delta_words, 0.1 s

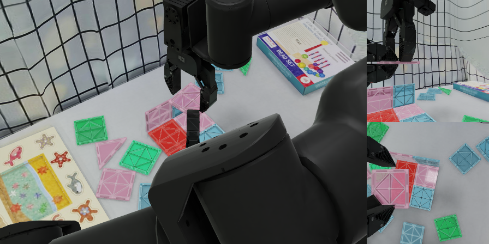R 19 723 656, 0 100 1, 76 0 -66, 74. L 20 723 614, 2 -2 100, 0 100 2, 6. Camera 872, 0 77 64, 100 0 0

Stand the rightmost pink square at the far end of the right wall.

R right 0 tipaway 0 close 8 L right 0 tipaway 0 close 6
